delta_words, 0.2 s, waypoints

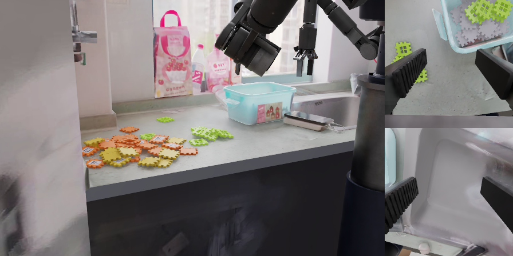R 460 272 1648, -2 100 -4, 70 4 71, 75. L 186 210 1361, -6 97 25, 96 -2 28, 65. Camera 409, 0 29 96, 100 0 0

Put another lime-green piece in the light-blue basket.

L left 5 up 8 near 2 tipnear 1 tipleft 1 open 3
